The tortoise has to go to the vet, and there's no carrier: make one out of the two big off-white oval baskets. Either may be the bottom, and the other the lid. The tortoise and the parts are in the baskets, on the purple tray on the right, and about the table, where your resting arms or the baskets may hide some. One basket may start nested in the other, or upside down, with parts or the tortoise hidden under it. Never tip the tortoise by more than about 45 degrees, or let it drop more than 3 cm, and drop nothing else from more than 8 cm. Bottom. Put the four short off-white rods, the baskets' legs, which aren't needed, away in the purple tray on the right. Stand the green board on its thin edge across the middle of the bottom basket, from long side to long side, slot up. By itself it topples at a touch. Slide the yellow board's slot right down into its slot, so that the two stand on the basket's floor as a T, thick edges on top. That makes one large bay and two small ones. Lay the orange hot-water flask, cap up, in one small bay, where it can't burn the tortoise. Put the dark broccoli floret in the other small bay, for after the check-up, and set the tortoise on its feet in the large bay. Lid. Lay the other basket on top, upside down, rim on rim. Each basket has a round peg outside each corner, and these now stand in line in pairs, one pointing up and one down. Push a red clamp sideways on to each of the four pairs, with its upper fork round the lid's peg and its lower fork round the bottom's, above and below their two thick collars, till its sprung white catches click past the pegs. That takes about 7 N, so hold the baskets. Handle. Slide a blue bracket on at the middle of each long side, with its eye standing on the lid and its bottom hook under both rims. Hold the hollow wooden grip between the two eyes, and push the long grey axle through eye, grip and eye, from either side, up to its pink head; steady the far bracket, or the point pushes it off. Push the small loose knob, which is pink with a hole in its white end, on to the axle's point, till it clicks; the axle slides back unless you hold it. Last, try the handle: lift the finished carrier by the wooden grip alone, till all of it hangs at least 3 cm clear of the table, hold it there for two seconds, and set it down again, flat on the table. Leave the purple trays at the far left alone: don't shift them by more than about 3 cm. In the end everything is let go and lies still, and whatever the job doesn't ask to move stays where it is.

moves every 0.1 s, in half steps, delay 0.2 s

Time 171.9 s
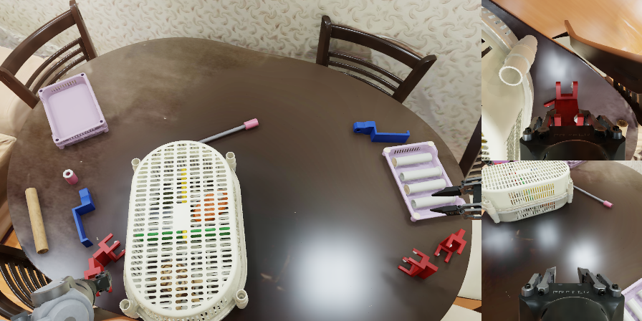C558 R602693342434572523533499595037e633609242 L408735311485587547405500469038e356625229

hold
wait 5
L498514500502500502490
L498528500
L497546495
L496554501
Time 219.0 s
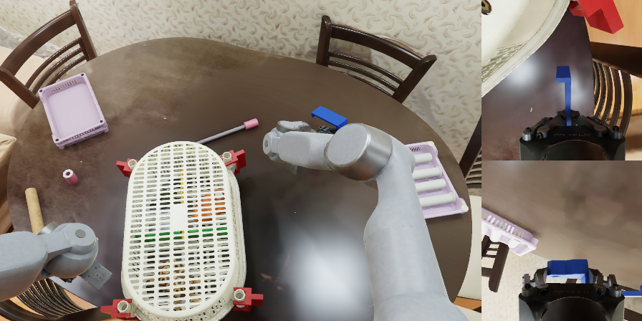C558 R580737421576548544438531573065e552637335 L394740318471594518446500416007e370605262

R494556499 L497552504
R496548499 L498544502
R498534500 L497532504
R498522502 L497522506
R498520500 L497518506
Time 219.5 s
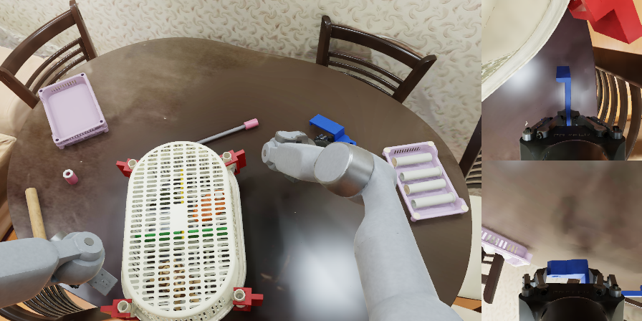C558 R579748421576547544438531572065e548647332 L394751317471594518446499416007e371611266

R498512500 L497508506e498518500
R498506500 L499502506e496514497
hold
R496502501
R496502499
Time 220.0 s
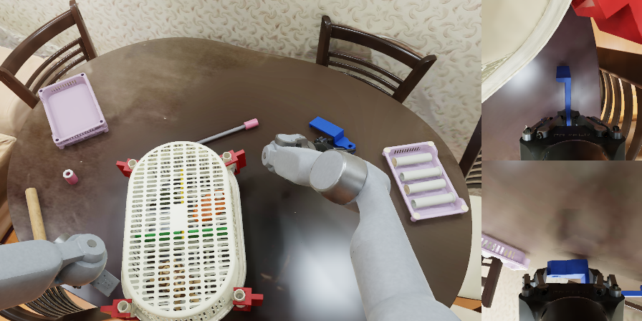C558 R580750421576547544439531573065e547650331 L394754318471594518446500416007e371614266

R496502499
R496502499
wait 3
R498502500500502502520 L500500500500500502520
R498502502500500502520 L500500500500500502520
R500500502500500500517 L500500500500500500516
R500500500498500500506 L498500498500500500505
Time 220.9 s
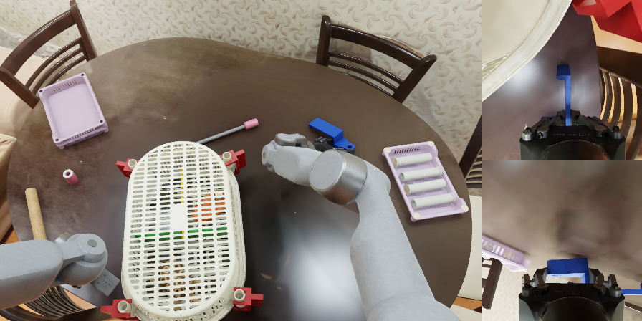C558 R579751421576548544439530573078e547650331 L394754318470594518446499416021e371614266

hold
hold
hold
R489492492 L505486497
R478486486 L509472493
R457472476 L518446491
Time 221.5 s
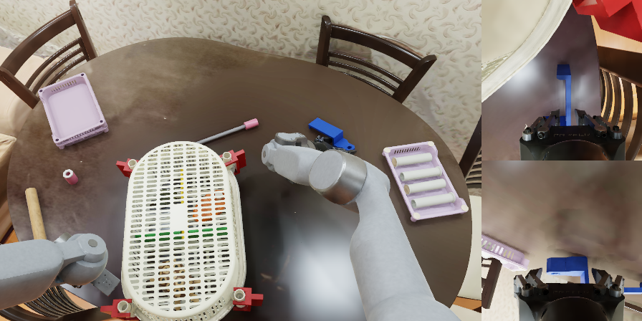C558 R579750421576548543439531573083e547648332 L394753318470594518446499416025e371612266

R449462467 L523430486
R446462471498490502500 L524432488
R454464474493484505500 L522442490e486480473
R487478484486472508500 L508464503493500491500e481492466
R507488497484460509500 L495484519489500480500
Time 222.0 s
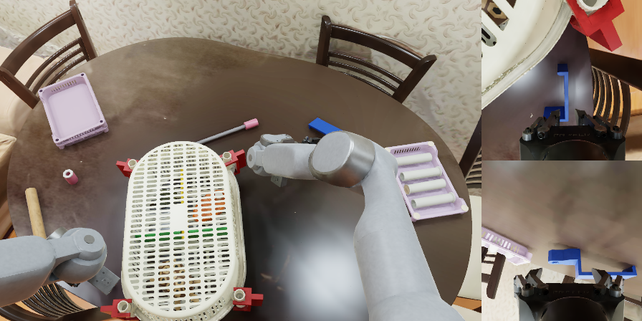C558 R566742414573550546435531569083e552635334 L398738315470594518446499416025e369606261

R531496495478450510500 L468494545484498473500
R529496497473442514500e634422474 L458500558481496466500
R535494496473442516500e637426458 L445500572480494464500
R533496496473442518500 L442504569478496462500
R533492498475442516500 L442502567481496466500
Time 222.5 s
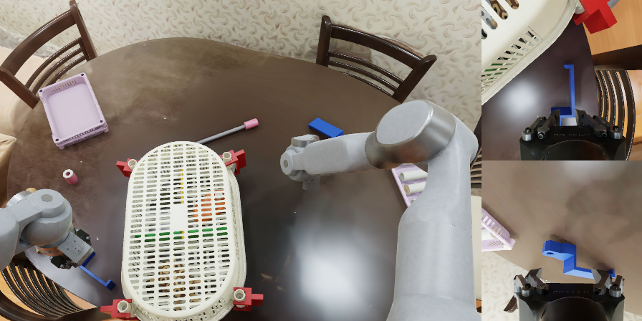C558 R569740416538568563408531523083e574617331 L395737323498600500445499417025e367608258

R538490500477446514500 L443502559484494473500
R538490502478450512500 L456502543489496482500
R539488509480452513500 L466502531493496491500
R538486513482454511500e528500480 L483500515
R543490511484458509500 L494500509e496516497
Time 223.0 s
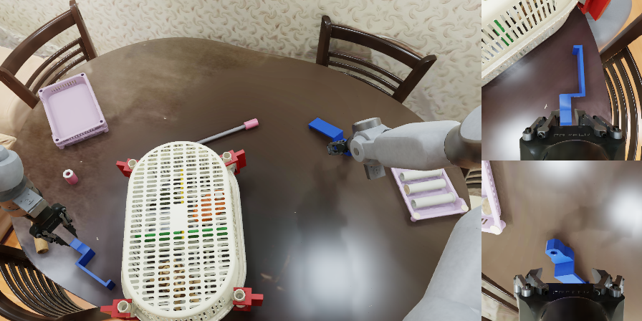C558 R573739416493584554407515465083e593607322 L385737334522597486446500416025e372616267

R536492512486466510500 Le493514493
R535496508487470506500
R525498508491478503500
R519498509496488499500
R510502504
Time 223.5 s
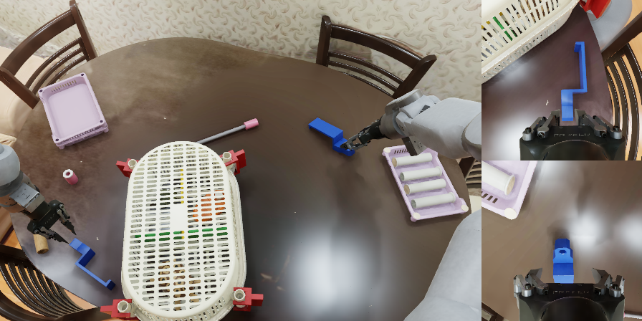C558 R579736417471588537423501437083e595609322 L385737335522597486446500416025e372619268

R504502501
R500504498
R500504498
R500504498
hold
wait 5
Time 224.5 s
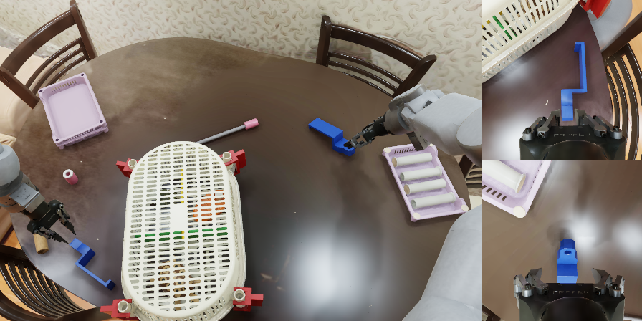C558 R580737418471589535424501435083e593612323 L385737335522597486446500416025e372619268

R495516503502500502478 L503516496500500500516
R488532508502500502478 L507534493500500500516
R482556513500500500484 L516558489500500498511
R476564524500500500495 L520570489
R480556521 L516560489
R489542518 L512544492e504536501
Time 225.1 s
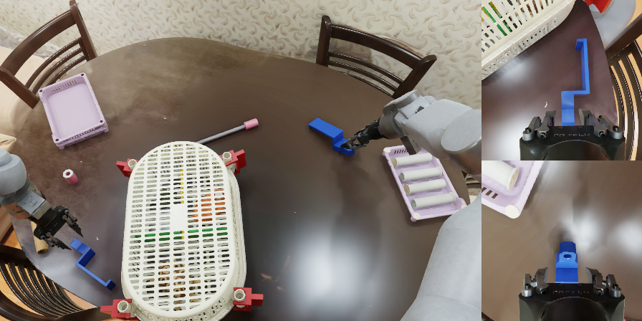C558 R576747420470588536424500435062e589619325 L387747333523596486446501416041e373623268

R493528515 L507530497e502530498
R494522511 L509524497
R497510508 L504510503
L506502503
L504500503
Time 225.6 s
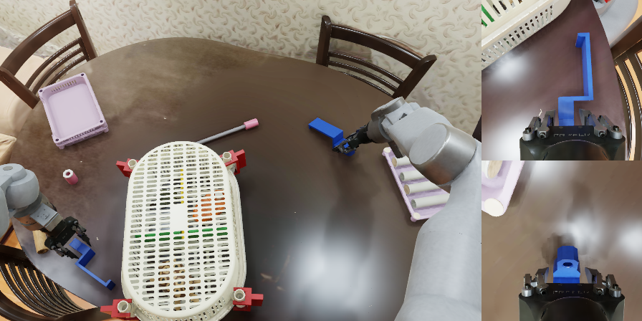C558 R574754423470589536424501435062e583629328 L389755331522596486446500416041e374629269

L504500503
L504500503
L504498503
L504498503
L504500503
L504500503
L504498503
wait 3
R500500500500500500460 L502500502500500500460
R500500500500500500460 L502500502500500500460
R500500500500500500460 L502500500500500500471
R500500500500500500460 L502500500500498500478
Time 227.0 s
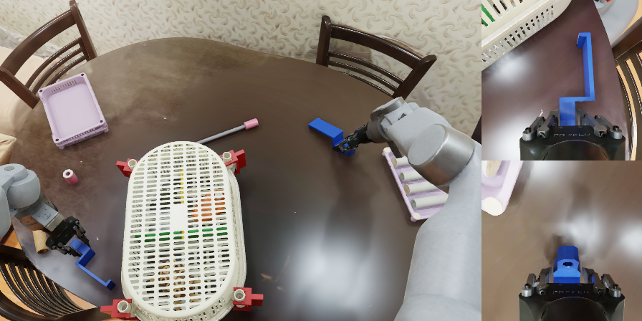C558 R574754424470588536424501435044e583630328 L389755332522596486446500416023e374629269

R502500500500500500460 L500500500500498500477
R500500500500500500460 L500500500500500500477
R500500500
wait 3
R500484500 L500484498
R500470500 L500468498
R500446500502502502490 L499436506
